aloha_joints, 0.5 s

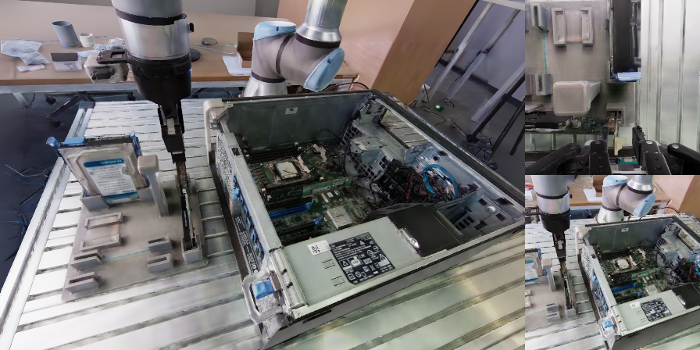R joints 32 -89 124 -126 -90 -148, 339 -294 126, 0 0 -100, -100 0 0, 29. Camera 687 -272 416, -64 29 -72, 29 95 12
[0.551, -1.555, 2.164, -2.191, -1.569, -2.577, 0.33]

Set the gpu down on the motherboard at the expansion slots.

[0.551, -1.551, 2.170, -2.203, -1.569, -2.577, 0.00]
